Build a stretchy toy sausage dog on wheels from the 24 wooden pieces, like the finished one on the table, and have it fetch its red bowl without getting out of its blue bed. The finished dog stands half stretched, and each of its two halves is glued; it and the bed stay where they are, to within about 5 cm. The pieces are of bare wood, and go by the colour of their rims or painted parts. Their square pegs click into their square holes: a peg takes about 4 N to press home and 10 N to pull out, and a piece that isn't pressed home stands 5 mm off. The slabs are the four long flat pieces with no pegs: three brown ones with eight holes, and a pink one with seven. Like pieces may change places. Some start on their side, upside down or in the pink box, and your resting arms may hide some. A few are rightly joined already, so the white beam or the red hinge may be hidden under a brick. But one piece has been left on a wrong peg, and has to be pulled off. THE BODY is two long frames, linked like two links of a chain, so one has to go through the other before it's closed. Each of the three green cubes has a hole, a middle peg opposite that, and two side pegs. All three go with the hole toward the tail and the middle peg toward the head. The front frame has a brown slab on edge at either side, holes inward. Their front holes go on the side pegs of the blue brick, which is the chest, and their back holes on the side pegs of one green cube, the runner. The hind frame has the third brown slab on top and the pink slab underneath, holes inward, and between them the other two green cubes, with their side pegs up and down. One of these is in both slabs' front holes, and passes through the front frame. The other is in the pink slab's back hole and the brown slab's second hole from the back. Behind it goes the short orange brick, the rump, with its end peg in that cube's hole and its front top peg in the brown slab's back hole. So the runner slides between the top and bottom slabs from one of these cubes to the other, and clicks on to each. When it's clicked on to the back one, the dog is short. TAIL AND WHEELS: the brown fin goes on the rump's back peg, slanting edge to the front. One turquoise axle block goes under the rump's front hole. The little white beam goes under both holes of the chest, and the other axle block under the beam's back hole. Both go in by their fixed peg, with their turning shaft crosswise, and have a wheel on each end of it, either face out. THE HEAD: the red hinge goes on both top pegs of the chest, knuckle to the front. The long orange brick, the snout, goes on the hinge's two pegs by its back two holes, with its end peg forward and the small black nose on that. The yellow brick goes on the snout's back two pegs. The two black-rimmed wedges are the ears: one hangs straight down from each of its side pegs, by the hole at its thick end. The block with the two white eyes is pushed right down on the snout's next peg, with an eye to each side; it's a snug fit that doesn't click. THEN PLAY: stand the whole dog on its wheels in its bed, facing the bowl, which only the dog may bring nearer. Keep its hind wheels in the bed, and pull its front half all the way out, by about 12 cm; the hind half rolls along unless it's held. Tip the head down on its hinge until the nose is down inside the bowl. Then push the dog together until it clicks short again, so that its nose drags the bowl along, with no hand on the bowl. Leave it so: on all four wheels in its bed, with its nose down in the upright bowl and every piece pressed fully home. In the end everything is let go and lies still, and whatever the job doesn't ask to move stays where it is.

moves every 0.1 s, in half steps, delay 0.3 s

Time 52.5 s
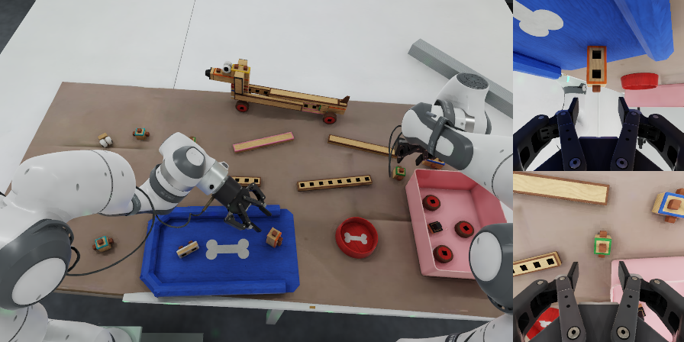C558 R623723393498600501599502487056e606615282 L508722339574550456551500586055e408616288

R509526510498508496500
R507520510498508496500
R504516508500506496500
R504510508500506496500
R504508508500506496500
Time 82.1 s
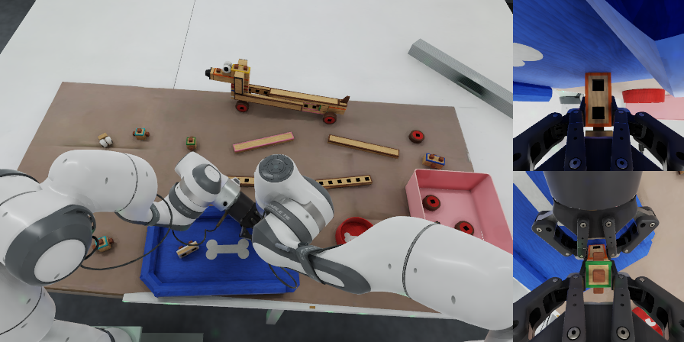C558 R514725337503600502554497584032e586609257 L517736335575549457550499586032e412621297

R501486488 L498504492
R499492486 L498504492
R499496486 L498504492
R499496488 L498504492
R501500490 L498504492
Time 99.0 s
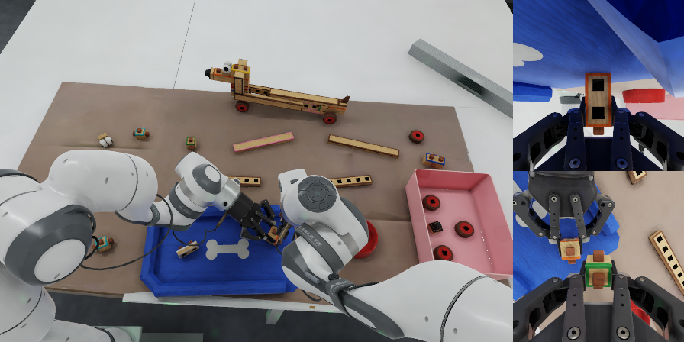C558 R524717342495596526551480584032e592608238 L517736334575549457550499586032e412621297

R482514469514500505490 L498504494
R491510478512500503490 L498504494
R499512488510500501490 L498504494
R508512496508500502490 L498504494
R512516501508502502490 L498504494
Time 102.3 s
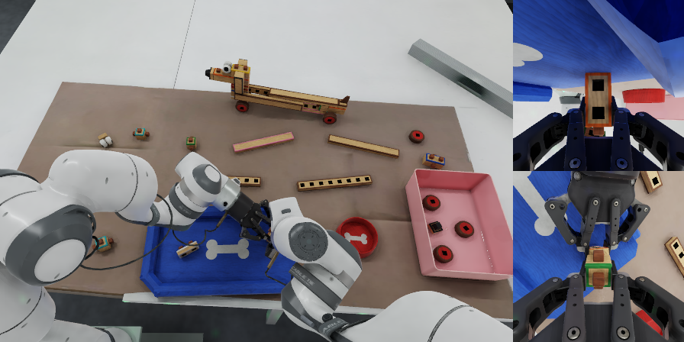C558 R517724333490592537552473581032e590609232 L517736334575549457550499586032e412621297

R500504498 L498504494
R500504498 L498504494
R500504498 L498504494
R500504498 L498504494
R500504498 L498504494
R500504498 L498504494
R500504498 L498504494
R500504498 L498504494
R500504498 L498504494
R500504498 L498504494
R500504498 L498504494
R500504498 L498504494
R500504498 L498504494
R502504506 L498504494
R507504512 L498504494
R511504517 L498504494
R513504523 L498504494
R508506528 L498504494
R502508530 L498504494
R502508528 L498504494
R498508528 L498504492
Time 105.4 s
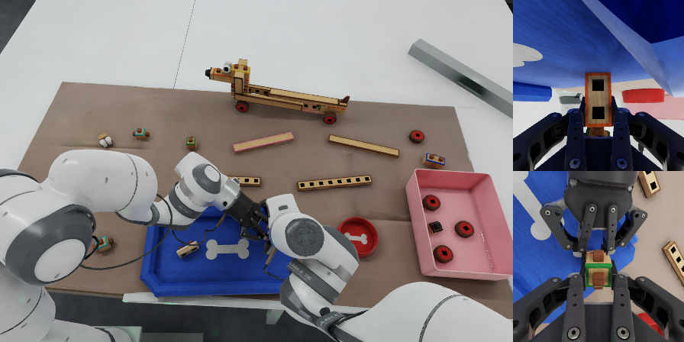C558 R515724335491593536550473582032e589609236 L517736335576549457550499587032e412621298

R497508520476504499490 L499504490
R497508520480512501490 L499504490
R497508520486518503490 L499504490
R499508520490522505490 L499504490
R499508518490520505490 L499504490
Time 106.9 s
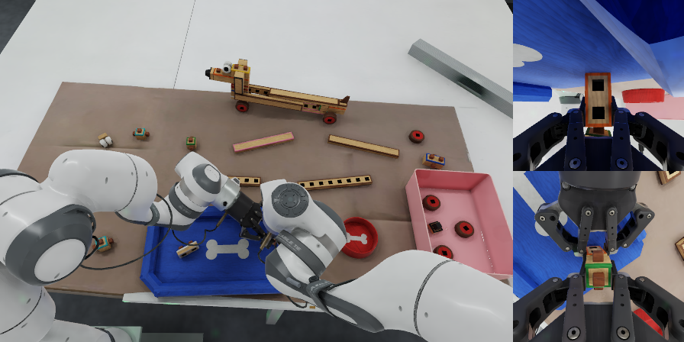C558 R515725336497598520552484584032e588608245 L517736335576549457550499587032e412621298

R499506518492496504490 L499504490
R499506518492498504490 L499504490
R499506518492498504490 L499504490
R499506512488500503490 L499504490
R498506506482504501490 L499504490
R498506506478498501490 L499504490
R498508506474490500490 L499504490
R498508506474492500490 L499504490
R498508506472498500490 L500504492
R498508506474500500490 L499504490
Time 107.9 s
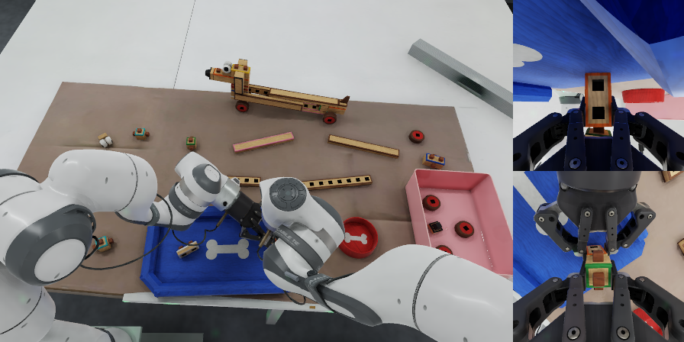C558 R515725336498599516552488585032e588608247 L517736335576549457550499586032e412621298

R498506506474498500490 L500504492
R498504506476498501490 L500504492
R498504506478498501490 L500504492
R498502506482496503490 L500504492
R498502506486498503490 L500504492
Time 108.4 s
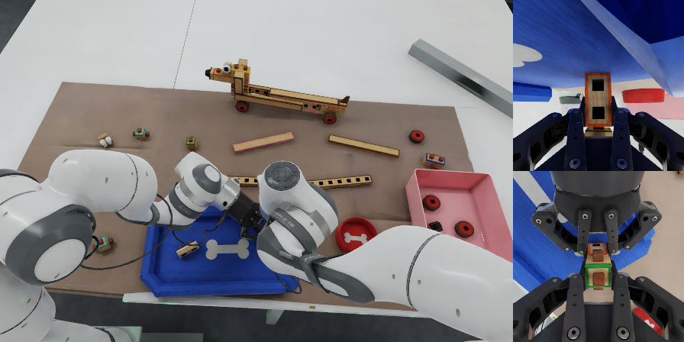C558 R515726336501600505552495585032e587609254 L517736335576549457550499586032e412621298

R496502506488498505490 L500504492
R496502506490498505490 L500504492
R496502506490498505490 L500504492
R496502506490498505490 L500504492
R496502506490496505490 L500504492
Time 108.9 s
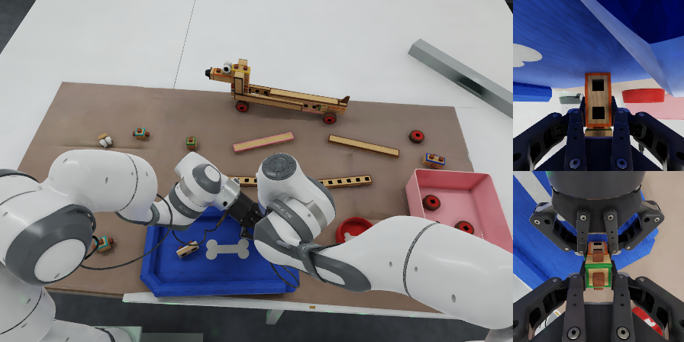C558 R515726336503600500552499585032e586609257 L517736335576549457550499586032e412621298

R496502506492496504490 L500504492
R496502506492496504490 L500504492
R496502506492498504490 L500504492
R500504502488498505490 L500504492
R502508498484500503490 L499504490
R504508496482500501490 L500504492
R506514494480500501490 L500504492
R508518492478500499490 L500504492
R508518492480500501490 L500504492
R507524488486500501490 L500504492
R509528485490498503490 L500504492
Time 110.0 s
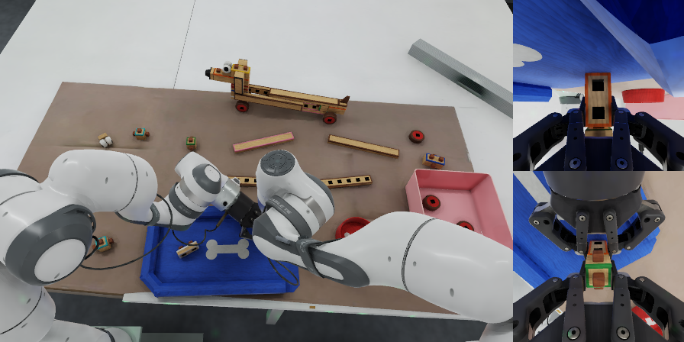C558 R515726336504600497552501585032e586609258 L517736335576549457550499586032e412621298

R511528483496498504490 L500504492
R511530483502498506490 L500504492
R511532481506498508490 L500504492
R513534481508498508490 L500504492
R513530481506498506490 L500504492
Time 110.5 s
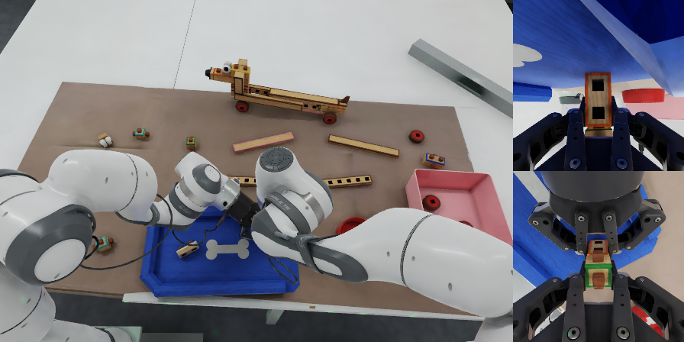C558 R515726336504600495553502585032e586609259 L517736335576549457550499586032e412621298

R500500500500500500490 L500504492
R500500500500500500490 L500504492
L500504492
L500504492
R500500500498500500517 L500504492
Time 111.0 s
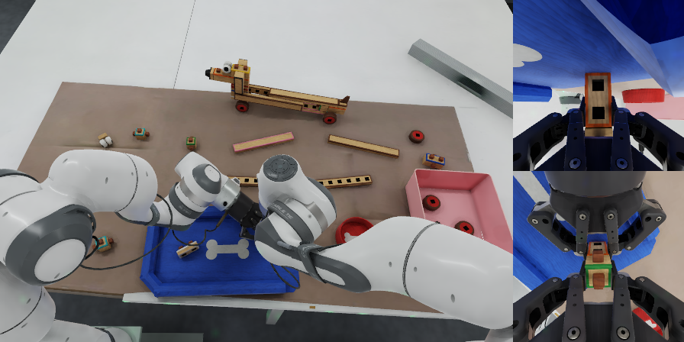C558 R515727336502600500552499585032e586609257 L517736335576549457550499586032e412621298

R500500500498500500517 L498504492
R500500500500500500517 L498504492
R500498500500500500512 L498504492
R498494502 L498504492
R500490502 L498504492
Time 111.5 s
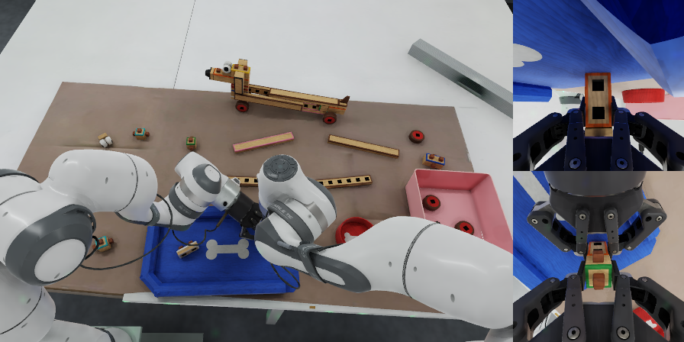C558 R516727336502600499552499585042e586609257 L517736335576549457550499586032e412621298

R500488502 L498504492
R500490502 L498504494
R500490502 L498504494
R500490500 L496504494
R500490500 L496504494
R500464498 L496504494
R502436498 L496504494
R514414501 L496504494
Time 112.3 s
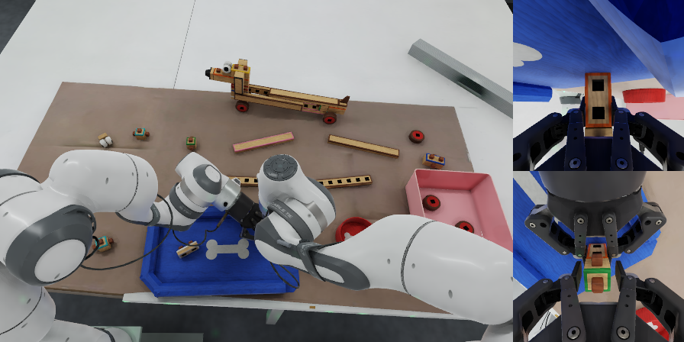C558 R515728336502600499553500585048e586609258 L517736334575549456550499586032e412621297

R526402504 L496504494
R532404504 L496504494
R549424509494498502500 L496484494
R561444515492496504500 L496464494
R569460520492496506500 L496444494
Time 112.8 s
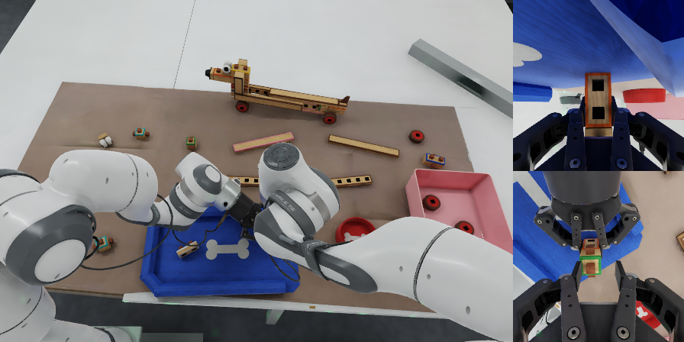C558 R517716339504600502553496585048e587608253 L517736334575549456551499586032e412621297

R578476526492498506500 L484426505499498512490
R580486525492498506500 L471408516501496522490
R582494525492498506500 L459396524504494532490
R557500511492498506500 L463410520503494526490
R559502509492496506500 L447426527504494528490
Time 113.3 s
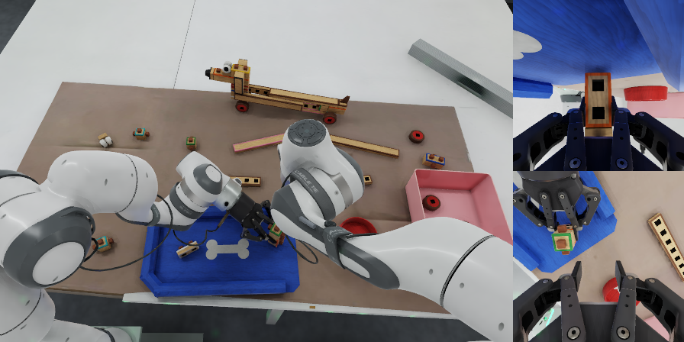C558 R528706345505600503553495585048e590608248 L518735333575549456551499586032e412621297

R565502510494496506500 L434444534504494532490
R577502516494496506500 L418456543502492538490
R561502509494498506500 L434460536502494528490
R563502510494498506500 L432462540502492528490
R565500512496496504500 L424466544502492532490
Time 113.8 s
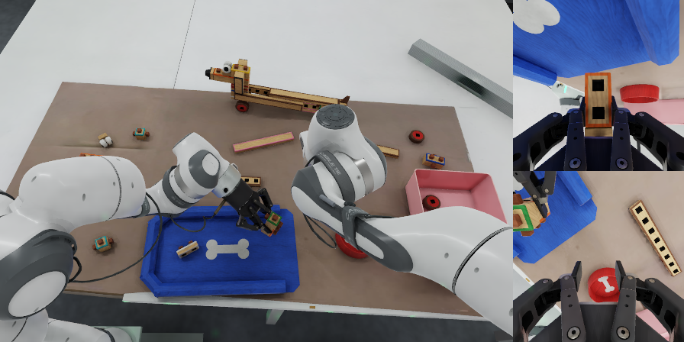C558 R543705353504600502553496585048e592608248 L512724338567562459549505587032e411615286

R575500518496496504500 L411470551502490538490
R561502511496496504500 L428468542502492528490
R565500514496496504500 L426466544502492530490
R569500518496496504500 L421470547502492532490
R578500526496496502500 L411470553504490538490
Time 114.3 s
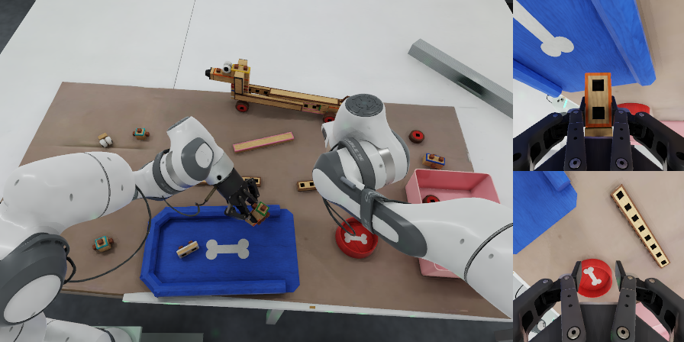C558 R556704359503600501554498584048e593607249 L501724346556574462545511589032e409614284

R561500520496496502500 L428468542504490528490
R562500524498494502500 L426468544504490530490
R566500530498494500500 L421470547502490534490
R576500540496494500500 L409470553504488538490
R560504533496494500500 L428470544502490530490
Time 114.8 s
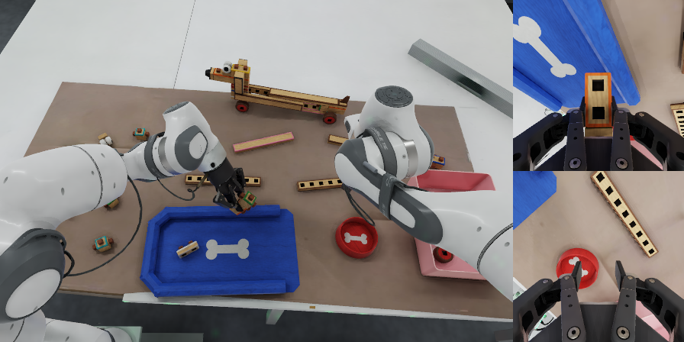C558 R569703363501600501554499584048e595607250 L491724354544583465541516590032e408614284

R562506538496494502500 L427472548504488530490
R566510540494494500500 L421476551502488532490
R577510548494494500500 L411478559504488538490
R558512539494496500500 L429478548502490530490
R562512540494496500500 L429480552502488530490
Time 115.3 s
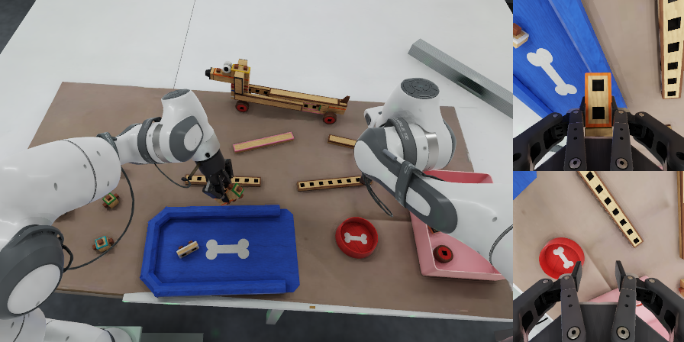C558 R581701368501600502554498584048e596607251 L479723361531590469535520592032e407614285

R567510542494494500500 L423482557502488532490
R577508548494494500500 L412482563504486538490
R560508539494494502500 L429478552504488530490
R564510540492494502500 L429478554504488530490
R567510542492494502500 L423480555504488534490
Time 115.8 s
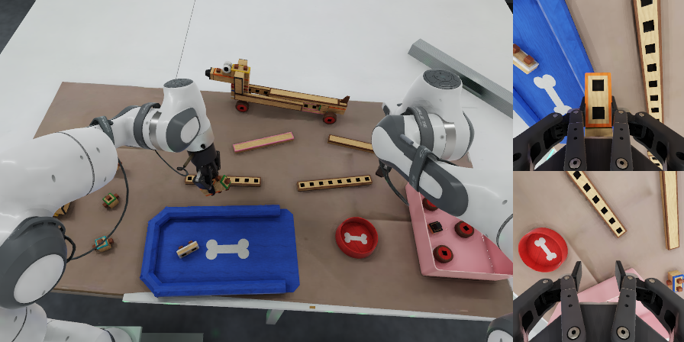C558 R593701375502600502554497584048e598608256 L468723368515595472529523593032e407615287

R577510548492494502500 L413482561506486540490
R560512539494494500500 L431480550504486532490
R565512542494494500500 L437488550506486532490
R567512542494494500500 L435498550506486534490
R577510548494494502500 L427504552506486540490
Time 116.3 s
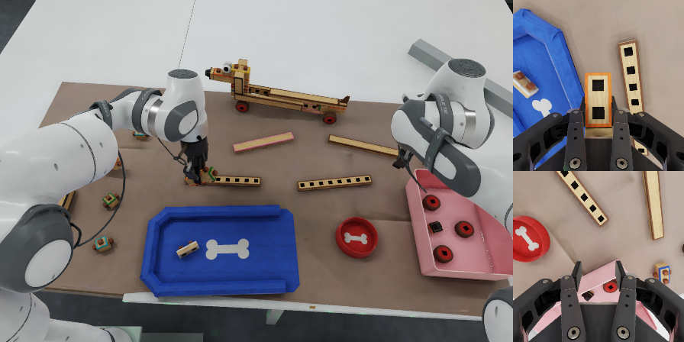C558 R607700381501600502554498584048e600609262 L456724376500597474522526594032e407617292

R562510538494496502500 L442498541506488532490
R567512542494496502500 L454508537506488528490
R569512544494494502500 L460518530507488526490
R577512550494494502500 L459530526508488528490
R560512539494494502500 L465518524507488522490
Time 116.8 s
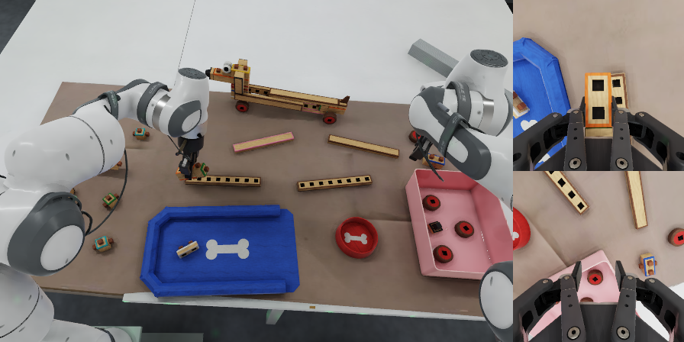C558 R618699387501600502554497584048e602610268 L448727382486596475516527595032e408620298

R563514542494494504500 L473512524507490516490
R565514544494494504500 L477508525509492512490
R575512550494494504500 L477508525509492510490
R558514541494494504500 L477506523509492510490
R563514544494496506500 L477506523509492510490
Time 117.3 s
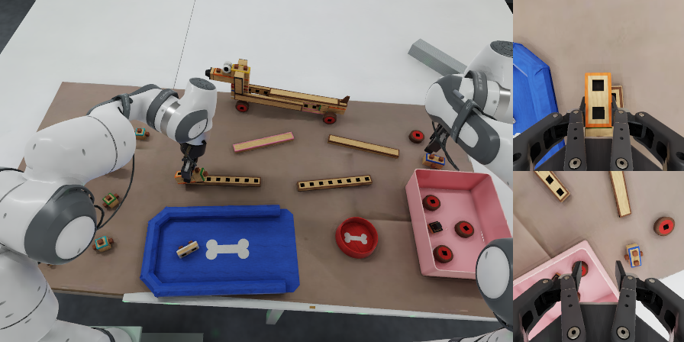C558 R632698393502600502554497584048e605613276 L445736383477594474511529595032e410624303

R561514547494496506500 L477506523509492510490
R563512548494494506500 L477506523508492508490
R557514545496494508500 L475506523508492508490
R548516541496494508500 L475506523508492508490
R538518538496494508500 L475506523508492508490
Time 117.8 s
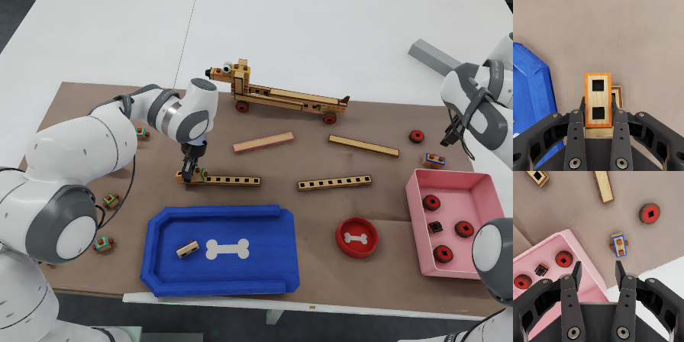C558 R645697399503600501554497584048e608616283 L445736383477594475511529595032e410624303

R528518532497494510500 L475506523508492508490
R522516531499494510500 L475506523508492508490
R516516527499496510500 L475506523508492508490
R511516523499496510500 L475506523508492508490
R509518522499496510500 L475506523508492508490
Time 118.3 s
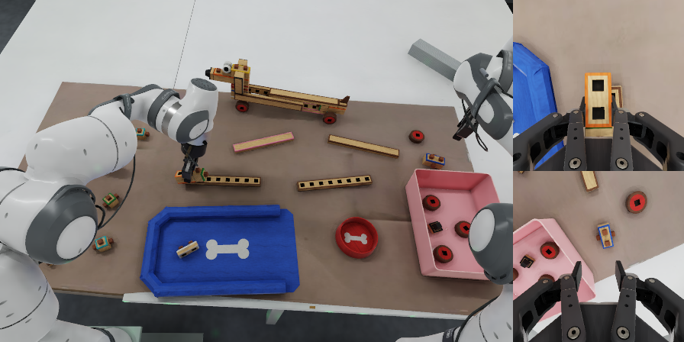C558 R655697404504600500554498584048e612621290 L445736383477594475511528595032e410624303

R509518522499494512500 L475506523508492508490
R509518520499494512500 L475506523508494508490
R505518518499494512500 L475506523508494508490
R499520516499494512500 L475506523508494508490
R493520514499496512500 L475506523508494508490
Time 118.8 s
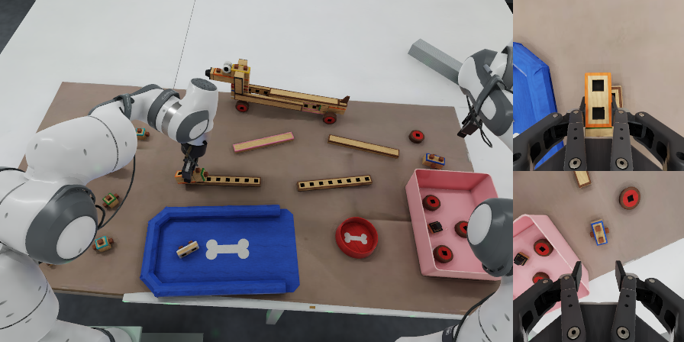C558 R658696406505600500554497584048e613623293 L445736383477594475511528595032e410624303

R491520513499496512500 L475506523508494508490
R491520513499496512500 L475506523508494508490
R491520511499496512500 L475506523508492508490
R495518510499496510500 L475506523508492508490
R496512508500496506500 L475506523508494508490
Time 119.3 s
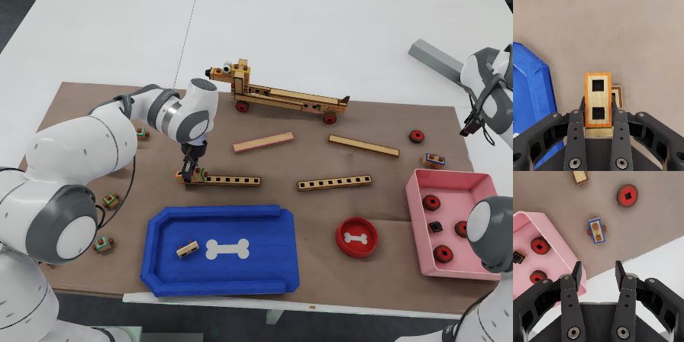C558 R660696407505600500554498584048e614624294 L445736383477594475511528595032e410624303

R498506506 L475506523508494508490
R496500502 L475506523508494508490
R496496498 L475506523508494508490
R496496498 L475506523508494508490
R496496496 L475506523508494508490
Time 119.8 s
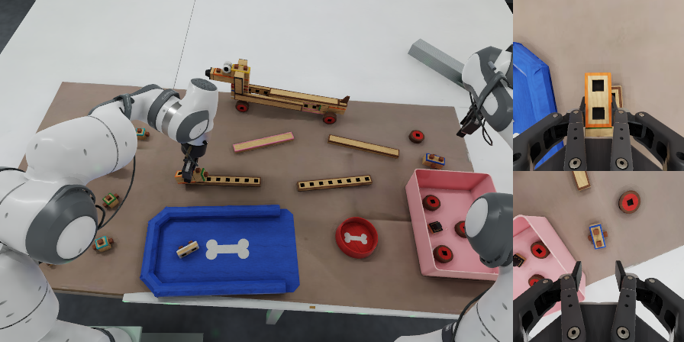C558 R659699408500600499552501585048e616626297 L445736383477594475511528595032e410624303

R496498496 L475506523508494508490
R498498496 L475506523508492508490
R500498494 L475506523508492508490
R500498494 L475506523508494508490
R500498494 L475506523508494508490
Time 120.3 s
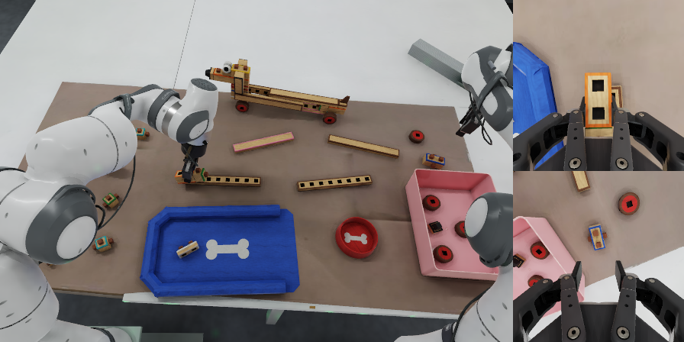C558 R659699409500600500552501586048e616626297 L445736383477594475511528595032e410624303

R498498494 L475506523508494508490
R498498494 L475506523508494508490
R498498494 L475506523508494508490
R498500494 L475506523508494508490
R500502494 L475506523508492508490
R500502496 L475506523508492508490
L475506523508492508490
L475506523508494508490
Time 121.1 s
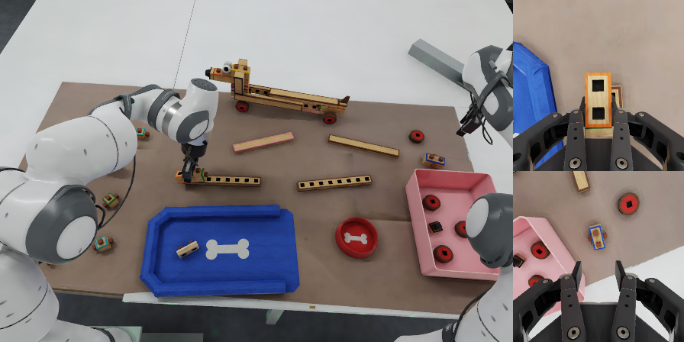C558 R659698409500600500552500586048e616626297 L445736383477594475511528595032e410624303

L475506523508494508490
L475506523508494508490
L475506523508494508490
L475508525506492508490
L475512525506490508490
L475514525506490508490
L475518525506490508490
L475520525506490508490
L475522525506492506490
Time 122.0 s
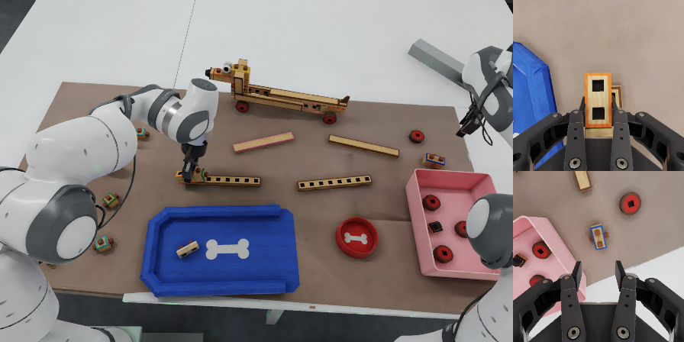C558 R659699408499600500552501586048e616625296 L445736383477594475511528595032e410624303

L475524525506492506490
L475526525506492506490
L475528525506492506490
L475530525506492506490
L475530525506492506490
L475530525506492506490
L475530525506492506490
L475528525506492506490
L475528525506492506490
L475528525506492506490
L475528525506492506490
L475528525506492506490
L475516525506492506490
L475502525506492506490
L467502526506492506490
L459504524506492506490
L453502525506492506490
L449502521506492506490
L457498519507496518490
L465494516506498530490
